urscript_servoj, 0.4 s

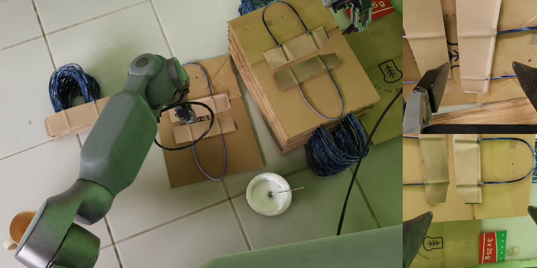R joints 18 43 -70 67 8 -1 -64, 575 -307 285, 8 14 -99, 95 28 12, 100. L joints 33 -81 13 -57 -141 -26 -58, 501 14 54, 12 -25 -96, 99 9 10, 69. Camera 109 51 1201, 26 -4 -96, -16 -99 0
servoj([0.3142, 0.7514, -1.2298, 1.1656, 0.1462, -0.0179, -1.1202]) # right
rq_move(3) # right
servoj([0.5845, -1.4155, 0.2203, -0.9929, -2.4680, -0.4604, -1.0110]) # left
rq_move(81) # left

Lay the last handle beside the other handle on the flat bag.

rq_move(1) # right
servoj([0.5563, -1.3246, 0.2351, -1.2799, -2.4480, -0.6152, -1.2043]) # left
rq_move(1) # left
